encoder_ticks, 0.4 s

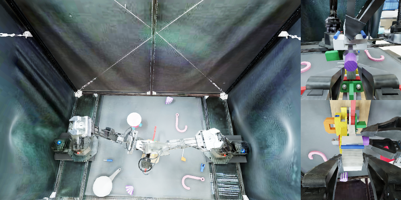R joints 8 27 -29 -12 99 -69, -16 -5 194, 22 -10 -97, 23 97 -5, 34. L joints 9 15 56 23 -73 -6, -10 22 133, -22 -97 -1, -97 22 0, 19. Camera -219 16 1240, 44 -1 -90, 1 -100 1
2134,2355,1715,1914,3172,1257,34,2151,2219,2681,2306,1221,1978,19

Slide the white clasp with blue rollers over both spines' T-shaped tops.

2137,2350,1718,1921,3187,1258,0,2154,2220,2679,2306,1220,1979,6
